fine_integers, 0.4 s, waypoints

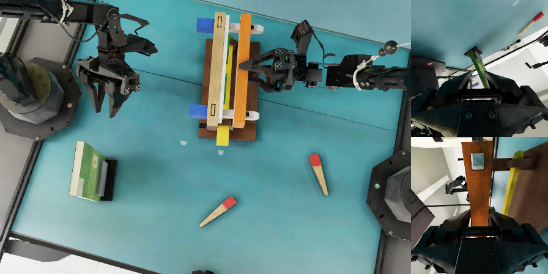R 160 -10 135, -18 98 0, -1 0 -100, 44. L -4 261 126, -76 -10 -64, -21 -89 40, 38. Camera -206 -21 979, 23 6 -97, 26 -97 0
16037,-1006,13485,-15679,-1393,1483,4377,-418,26093,12621,25586,-5308,-11564,3754

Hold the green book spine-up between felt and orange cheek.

16035,-1008,13493,-15671,-1399,1485,0,-4597,27607,12358,24572,262,-16710,3800
